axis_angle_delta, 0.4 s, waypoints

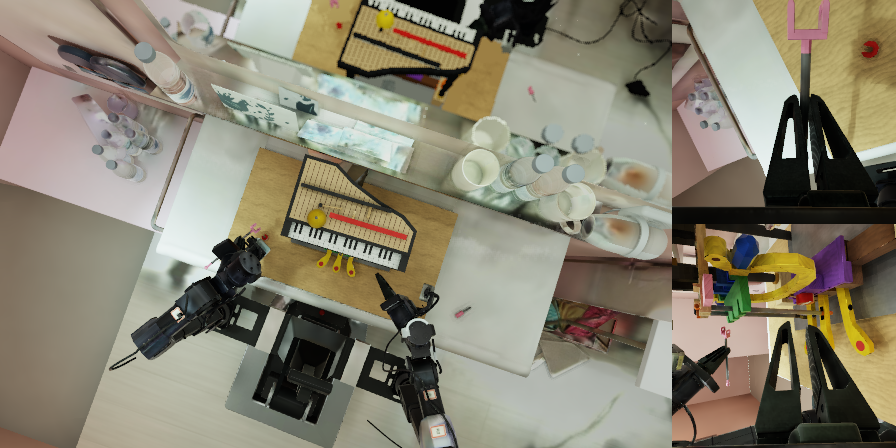R 298 -91 220, 60 72 -35, -2 -43 -90, 8. L 259 282 217, 57 20 -80, -42 -76 -49, 5. Camera 329 46 1296, 6 2 -100, 36 -93 0

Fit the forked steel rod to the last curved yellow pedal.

right gripper: 0.8
left position: -1.2 -4.6 2.6; rotation: 0.39 -0.24 -0.89 25.9; gripper: 0.0
